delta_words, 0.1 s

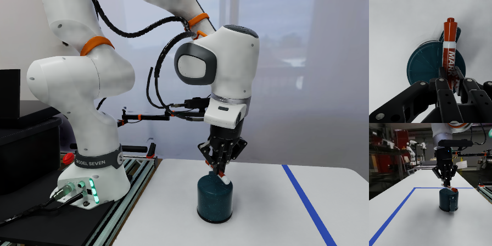R 86 286 491, -8 98 18, 94 1 35, 15. Camera 418, -1 30 95, 100 3 0

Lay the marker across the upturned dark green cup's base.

R left 9 down 5 near 16 tipnear 1 cw 1 tipright 1 close 15
